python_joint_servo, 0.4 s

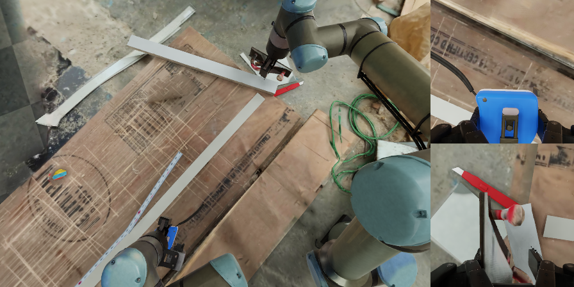R joints 57 -57 83 -115 -88 -44, 641 -454 69, -2 5 -100, -20 98 6, 58. L joints 73 -85 119 -124 -90 -44, 480 205 103, -1 0 -100, -47 88 0, 65. Camera 484 -23 842, 12 -12 -99, -70 -71 0
right.servo_j([0.999, -0.995, 1.456, -2.001, -1.540, -0.768])
right.gripper.move(0.058)
left.servo_j([1.279, -1.486, 2.069, -2.161, -1.579, -0.768])
left.gripper.move(0.065)

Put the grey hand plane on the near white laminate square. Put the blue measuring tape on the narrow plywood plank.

right.servo_j([0.886, -0.898, 1.357, -1.981, -1.541, -1.112])
right.gripper.move(0.018)
left.servo_j([1.038, -1.818, 2.366, -2.131, -1.578, -1.008])
left.gripper.move(0.025)
